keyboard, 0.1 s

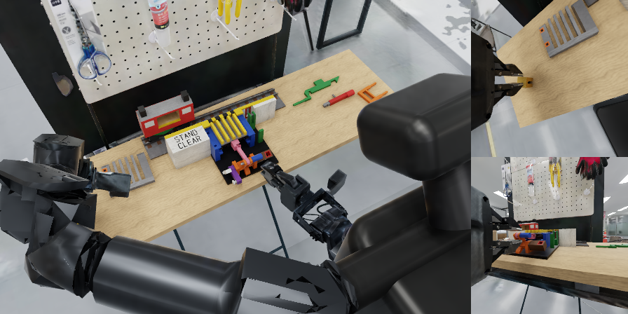R 85 915 582, -67 6 74, 3 100 -5, 22. L -391 912 465, -24 97 3, 4 4 -100, 16. Camera 1080, 0 83 56, 100 0 0

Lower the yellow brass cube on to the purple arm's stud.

L> a1 e1
